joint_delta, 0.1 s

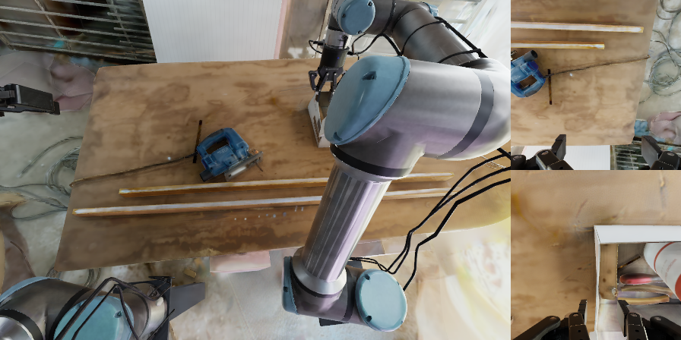R joints 76 -56 72 -84 -94 -191, 617 -326 140, -38 2 -93, -4 -100 0, 39. L joints 73 -126 113 -104 -81 -15, 377 354 420, 48 1 -88, 1 100 1, 88. Camera 78 -9 766, 40 -7 -91, -9 -100 4

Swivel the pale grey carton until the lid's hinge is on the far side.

R503508498495502503501
